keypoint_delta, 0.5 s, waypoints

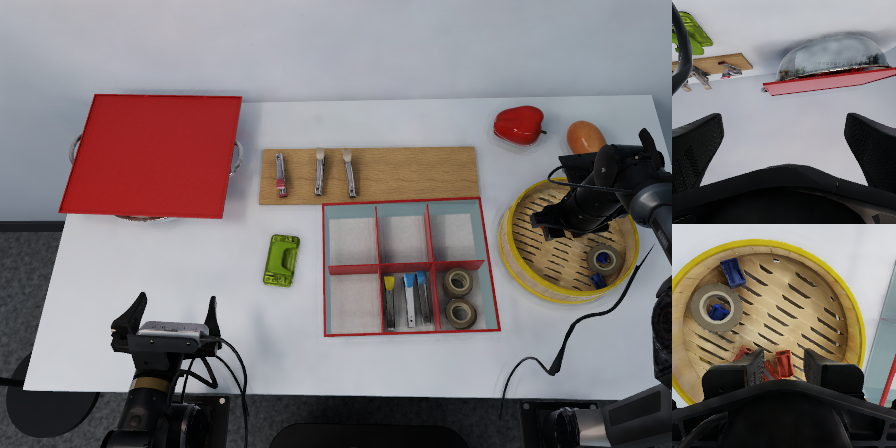R 342 776 301, 1 100 0, -100 1 -10, 40. L -282 709 168, -1 37 93, -99 -12 4, 100. Camera 854, -5 92 38, 100 5 0

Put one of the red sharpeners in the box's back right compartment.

R500537501495501499503500501 L500500500500500500500499500
